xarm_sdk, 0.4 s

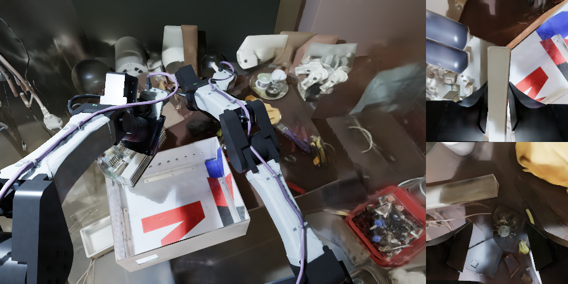R 604 -182 60, 47 -61 -64, -81 -58 -5, 86. L 413 55 194, 42 -33 -84, -62 -78 0, 28. Camera -10 -3 797, 54 -14 -83, -26 -97 0
right.set_servo_cartesian([604.3, -181.8, 59.8, -175.7, -50.2, -57.9])
right.set_gripper_position(842)
left.set_servo_cartesian([413.3, 54.6, 193.9, -179.8, -32.3, -38.4])
left.set_gripper_position(270)

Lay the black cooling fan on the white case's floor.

right.set_servo_cartesian([604.2, -182.0, 59.5, -175.6, -50.1, -58.0])
right.set_gripper_position(839)
left.set_servo_cartesian([385.2, 32.8, 218.8, -177.6, -38.6, -22.4])
left.set_gripper_position(0)
